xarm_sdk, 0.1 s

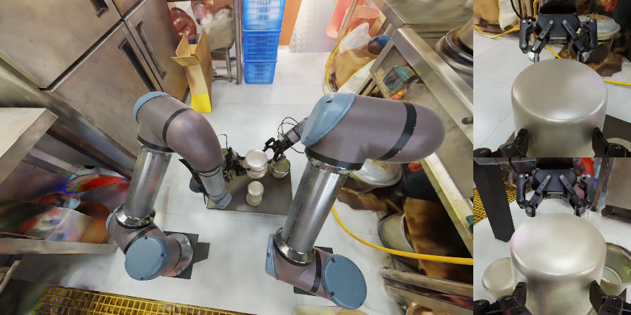R 516 -99 404, -34 69 -64, 90 44 0, 74. L 463 11 405, 34 -68 -65, -90 -44 -1, 74. Camera 61 -18 1204, 48 10 -87, 9 -99 -6
right.set_servo_cartesian([516.3, -98.8, 404.0, 179.9, -50.0, 116.1])
right.set_gripper_position(718)
left.set_servo_cartesian([462.5, 10.6, 404.8, -179.5, -49.4, -64.0])
left.set_gripper_position(715)

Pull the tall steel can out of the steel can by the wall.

right.set_servo_cartesian([538.4, -94.7, 394.8, 180.0, -50.0, 119.1])
right.set_gripper_position(708)
left.set_servo_cartesian([480.0, 9.2, 394.8, -179.8, -49.9, -61.3])
left.set_gripper_position(710)
